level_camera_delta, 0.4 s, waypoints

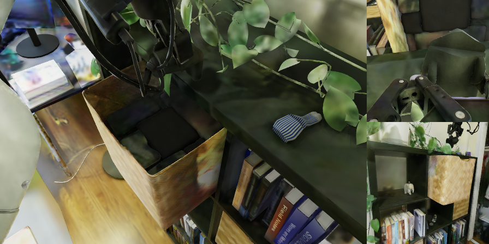R -17 317 448, 23 96 17, -51 -3 86, 62. Camera 906, 0 75 66, 100 0 0

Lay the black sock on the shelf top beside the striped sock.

R670490494508492481460
